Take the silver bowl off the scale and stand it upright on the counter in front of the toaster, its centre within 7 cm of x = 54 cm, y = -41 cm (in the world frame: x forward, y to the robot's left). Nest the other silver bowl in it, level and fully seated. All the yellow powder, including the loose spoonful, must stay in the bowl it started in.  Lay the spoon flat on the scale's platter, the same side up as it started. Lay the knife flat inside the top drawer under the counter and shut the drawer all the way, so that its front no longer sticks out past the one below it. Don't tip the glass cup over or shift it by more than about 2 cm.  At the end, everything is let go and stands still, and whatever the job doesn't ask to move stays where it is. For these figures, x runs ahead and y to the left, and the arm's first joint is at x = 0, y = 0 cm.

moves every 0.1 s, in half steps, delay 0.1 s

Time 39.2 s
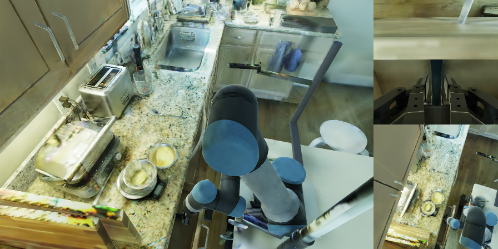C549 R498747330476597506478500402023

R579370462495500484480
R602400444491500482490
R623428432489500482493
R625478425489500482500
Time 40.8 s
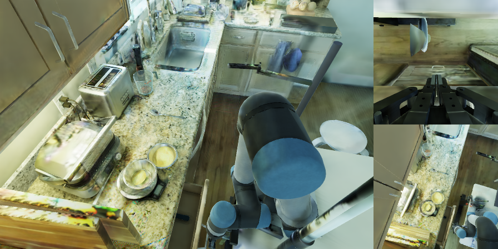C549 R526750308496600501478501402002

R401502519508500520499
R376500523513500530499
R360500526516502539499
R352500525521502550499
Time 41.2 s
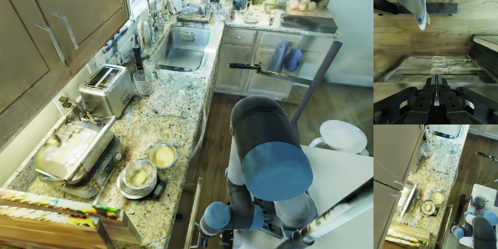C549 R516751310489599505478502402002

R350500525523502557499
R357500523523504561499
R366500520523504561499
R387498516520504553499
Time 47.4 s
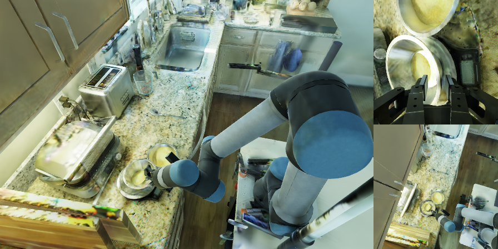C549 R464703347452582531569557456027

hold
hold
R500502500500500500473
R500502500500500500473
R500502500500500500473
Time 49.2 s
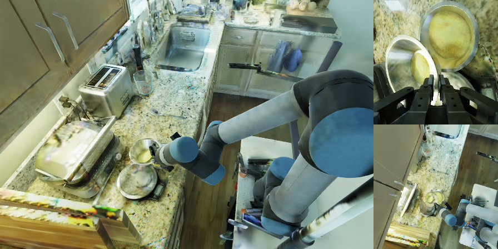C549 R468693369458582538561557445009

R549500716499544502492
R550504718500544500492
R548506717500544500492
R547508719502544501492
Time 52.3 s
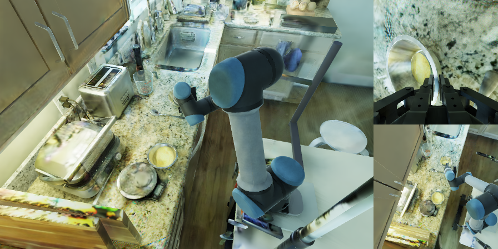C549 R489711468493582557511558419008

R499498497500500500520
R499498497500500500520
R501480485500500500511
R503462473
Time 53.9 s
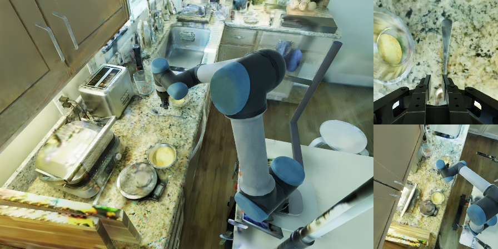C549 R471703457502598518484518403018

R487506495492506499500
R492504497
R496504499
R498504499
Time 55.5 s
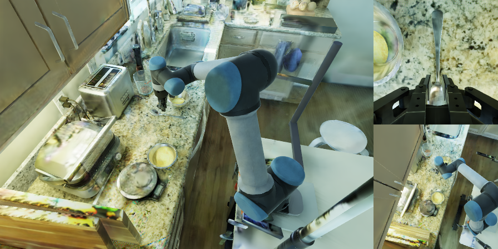C549 R468708456501600506482506402018

R499566502490498503500
R499546502
R501530503
R502518501
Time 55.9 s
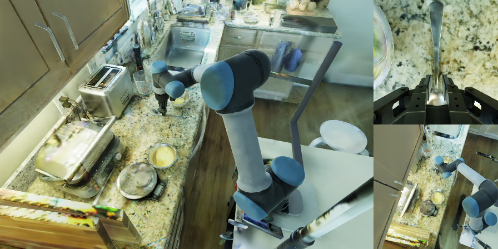C549 R468716456500600501483501401018

R502512501
R503508499
R503504499
hold
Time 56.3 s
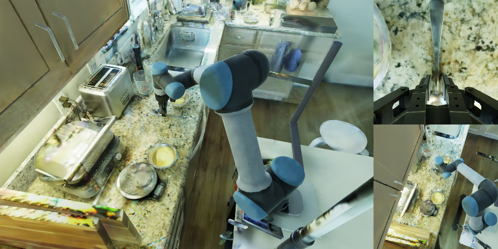C549 R468718456499600500483500401018

hold
hold
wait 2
R500500500500500500482
R500500500500500500482
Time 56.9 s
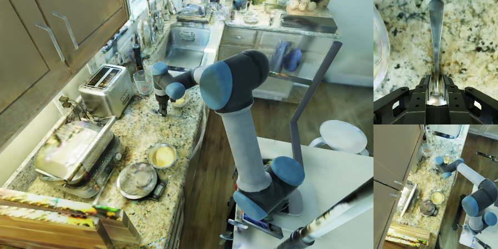C549 R468718456499600500483500401018

R500500500500500500482
hold
R500500500500500500493
R500500500500500500493
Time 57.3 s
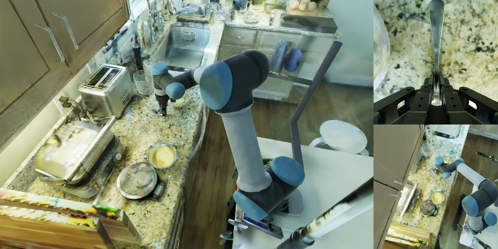C549 R468718456500600500483500401007

R499478496500502500493
R498456493
R492434461500514500493
R484418431500524500493
R472416385500542500493
R464420348500556500493
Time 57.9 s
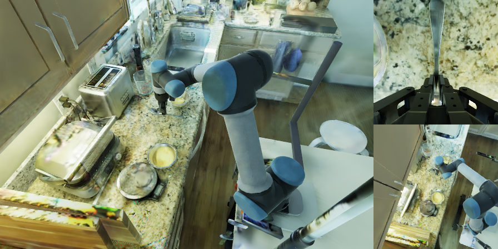C549 R468712452500600500478500402007

R459432319500566500493
R456442301500572500493
R456452290500574500493
R455460286502576501493
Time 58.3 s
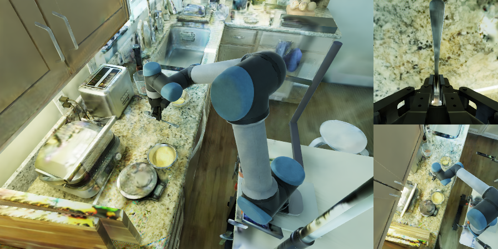C549 R463704432500600499454499411007

R454466283502578501493
R455472281502578501493
R455476281502578501493
R455480281500578500493
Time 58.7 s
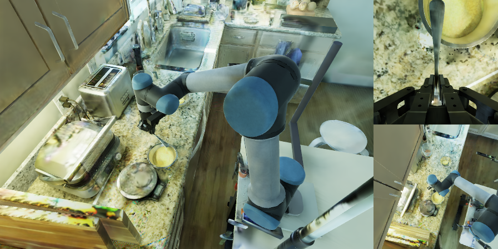C549 R457700407500600500428500430007

R456486284500578500493
R456492284500578500493
R460506302500570500493
R463520318500564500493
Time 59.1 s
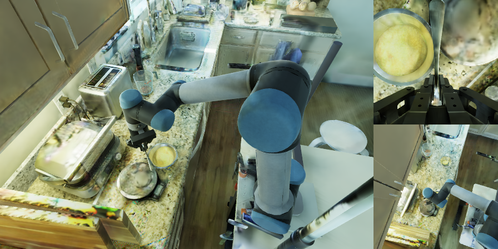C549 R452699381500600500410500457007

R472540361502550501493
R478560397502536501493
R487564434502522501493
R494562462500512500493
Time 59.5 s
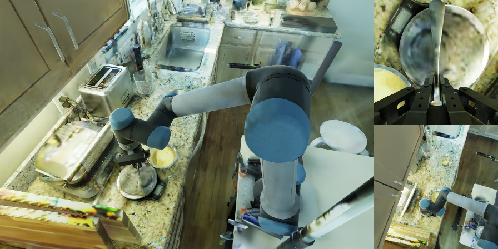C549 R448703363500600500402500478007

R496546480500506500493
R499530491
R499516496
R499508497
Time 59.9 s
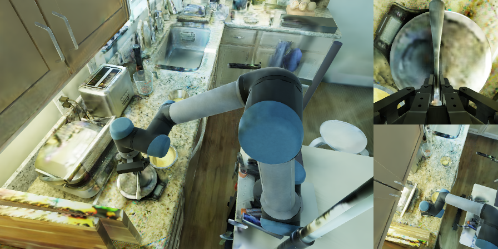C549 R448709360500600500402500482007

R499504497
R499504497
R499502497
hold
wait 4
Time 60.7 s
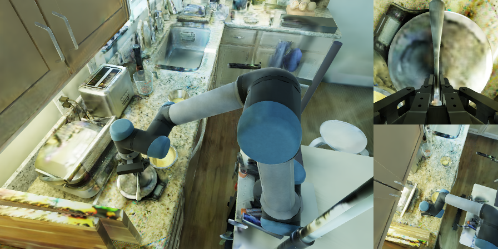C549 R447710359500600500402500482007

R500498500500500500514
R500498500500500500514
R500498500500500500514
R500498500500500500514
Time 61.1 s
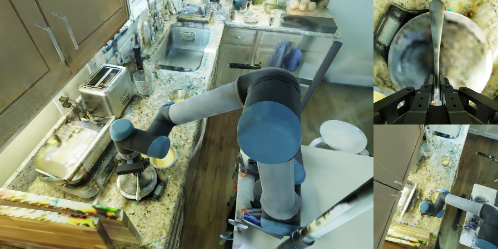C549 R447710359500600500402500482011

R500476500500500500506
R500454500
R510434508498500506500
R518420515499498510500
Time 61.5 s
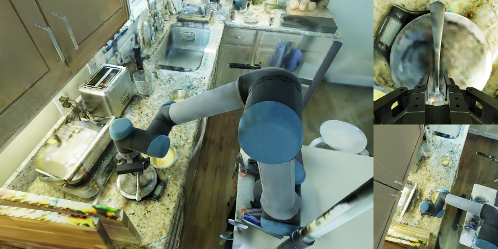C549 R448708359501600500402501482021

R552424535495496521507
R581434553493494533507
R614454573491492545507
R640472591487490557507
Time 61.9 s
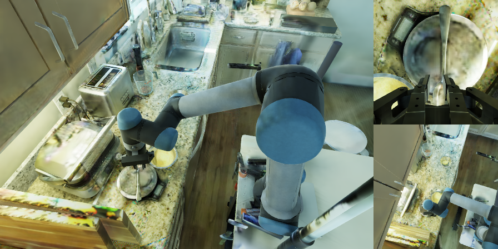C549 R453699362493600498402493481024

R656488600487490563500
R665498603485488567500
R660504600486488565500
R654508593487490561500
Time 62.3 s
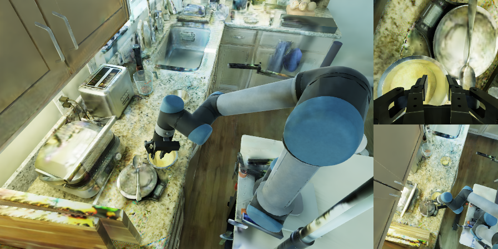C549 R471697374470595490408468478028

R633508582490490554500
R615508571492492548500
R589506556495494539500
R568504542496496530500
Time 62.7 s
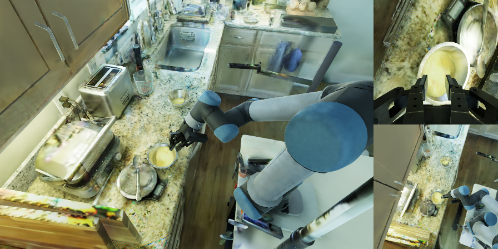C549 R487698384450585483418447477028

R545502528498498518500
R528502518498500512500
R516500510
R509500505
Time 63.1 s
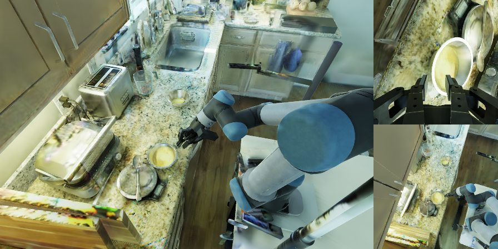C549 R494699388442579481424439476028

R504500501
hold
hold
hold
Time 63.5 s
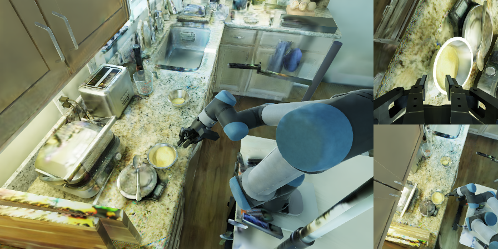C549 R494699389441579481425438477028

R490520499
R478538497
R464556494
R455566489
R458562488
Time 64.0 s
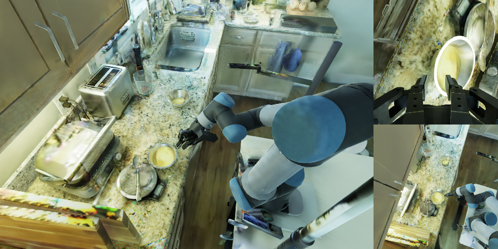C549 R492702389441578482425438477028

R462556487
R474540491
R483526494
R491514497
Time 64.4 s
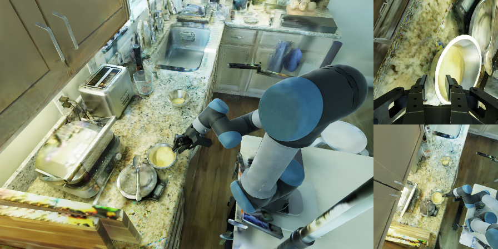C549 R488709387441578482425438477028

R495508496
R497504497
R499504497
hold
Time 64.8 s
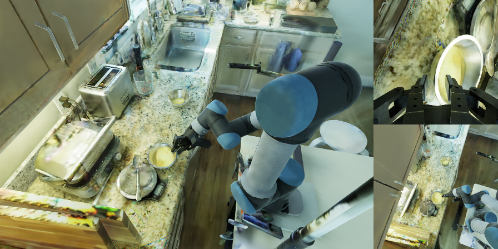C549 R487710387441578482425438477028

hold
hold
hold
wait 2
R499500502500500500473
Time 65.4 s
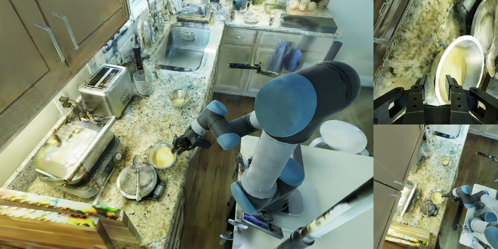C549 R487710387441579481425438477028

R497500501500500500473
R498500499500500500473
hold
R499500502500500500486
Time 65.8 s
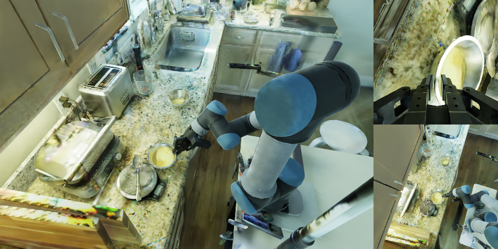C549 R487710387441579481425438477015

R499500502500500500491
R501478504500500500491
R500456506500500500491
R505436534502506501491
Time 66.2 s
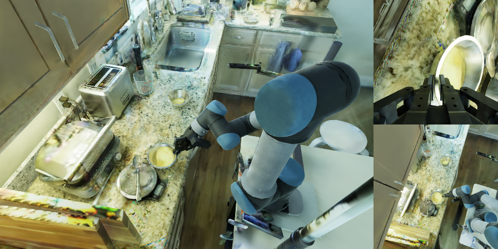C549 R487710387441579481425438477009

R511422561502512501491
R519424606502524501492
R527430643502532501492
R531440674500540500492
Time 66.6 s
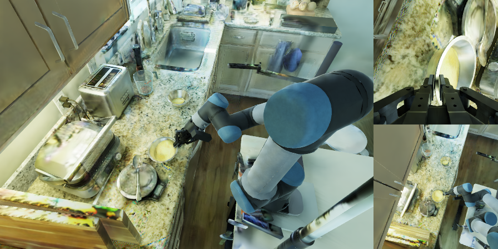C549 R488702393440579484424438480008

R535450692500544500492
R538458703500546500492
R540464710500546500492
R539470712500548500492
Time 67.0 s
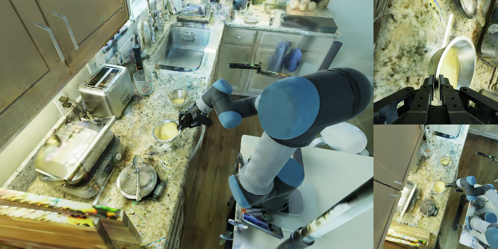C549 R492696415439579494422438494008

R538474716500548500492
R538478716500548500492
R535482717502548501492
R533490706502546501492
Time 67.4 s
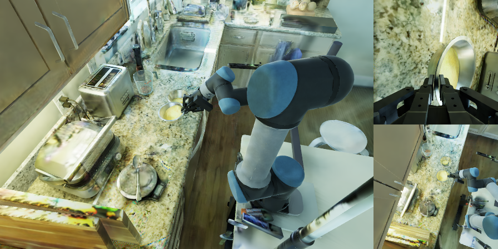C549 R496693440439579506422439509008

R530496694502544501492
R526504670502538501492
R523510648500532500492
R518512614500524500492
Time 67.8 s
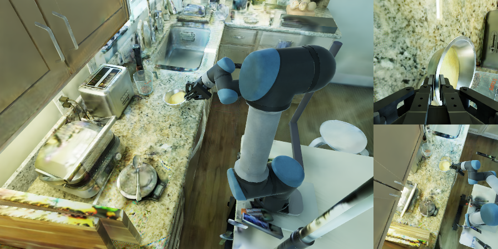C549 R499692463441579518425438523008

R514514587500520500492
R510510558500512500492
R507506536500508500492
R504502520
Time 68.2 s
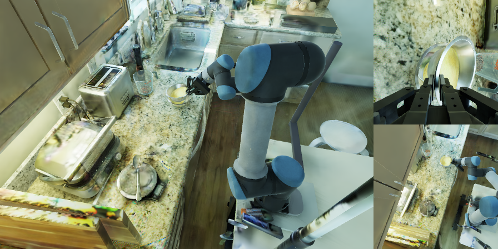C549 R501694474443579522427439530008

R502500511
R502498507
R502498505
R502498505
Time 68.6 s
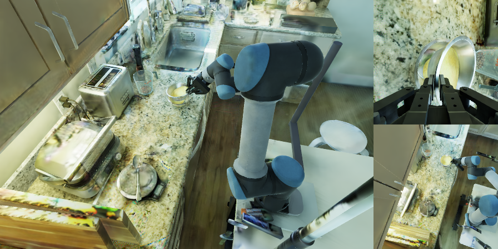C549 R501695476443579523427439531008

R501498503
hold
hold
hold
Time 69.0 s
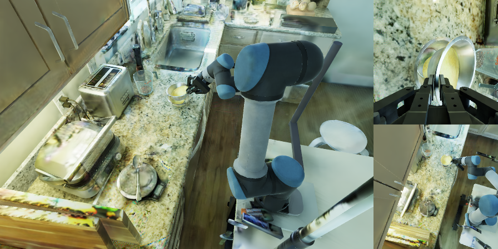C549 R501694476443579523427439531008

hold
R500516500
R502532501
R502546501
R503558499
R501556498
R501550496
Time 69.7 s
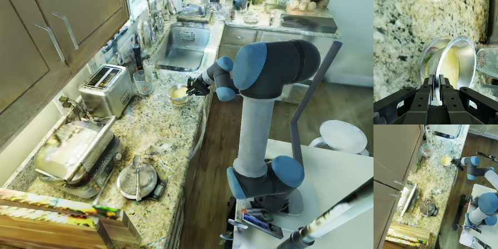C549 R501698477443579524427438530008

R501538496
R499526496
R499520496500500500514
R499516496
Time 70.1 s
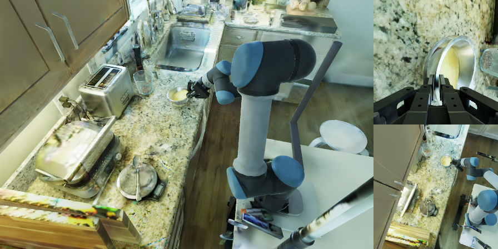C549 R502703477443579524427438530008

R499516496500500500513
R499518496500500500513
R502520494500500500514
R504520493498500499507
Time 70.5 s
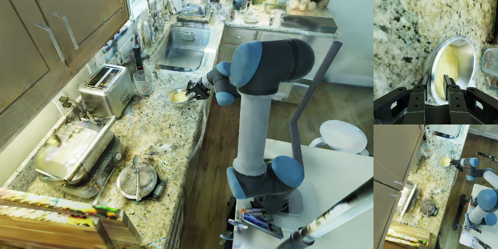C549 R502704477443579524427438530022

R507524492498500499513
R509528492498500499513
R517512489498500499506
R524494485498500499505
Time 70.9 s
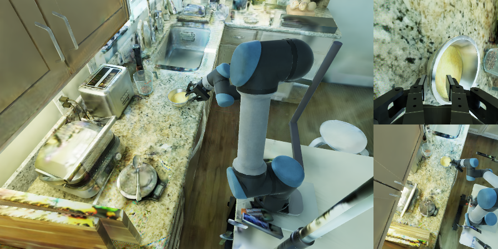C549 R502706477443579524427438530031

R534466480
R544444477
R546416476
R549396475
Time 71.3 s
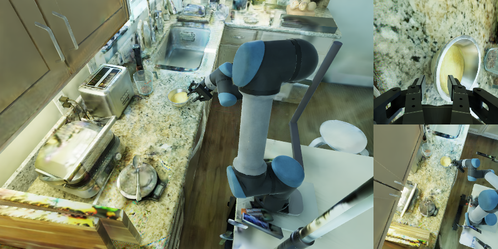C549 R506703475444579524427439531034

R542392476
R537394479
R527412482
R522428486
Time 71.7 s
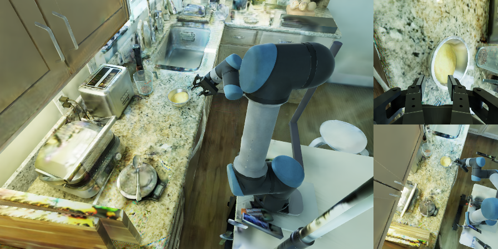C549 R511691473444579524427439531034

R514452490
R509470492
R504482495
R501490496
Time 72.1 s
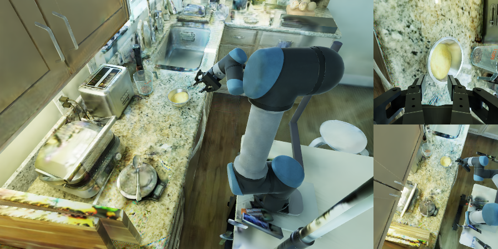C549 R513685472444579524427439531034

R499494497
R499496497
hold
hold
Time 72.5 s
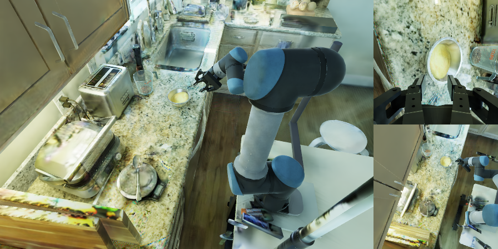C549 R513684472444579524427439531034

hold
hold
hold
hold
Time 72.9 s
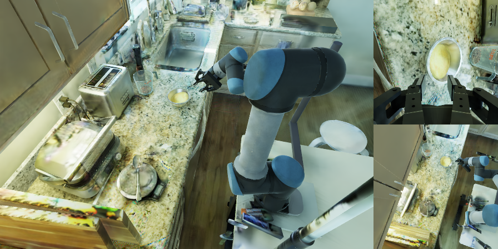C549 R513683471443579524427439531034

hold
hold
hold
hold
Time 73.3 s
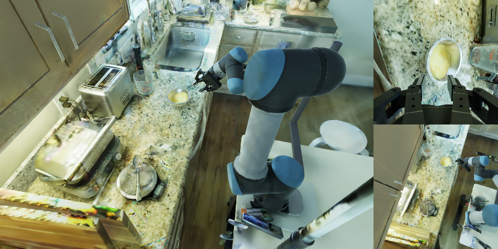C549 R513683472443579524427439531034

hold
hold
hold
hold
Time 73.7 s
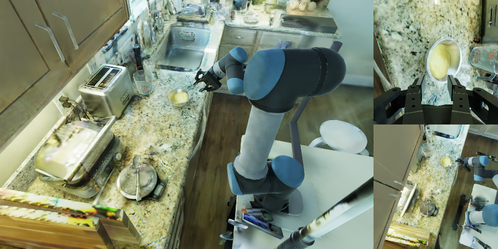C549 R513683472443579524427439531034

done
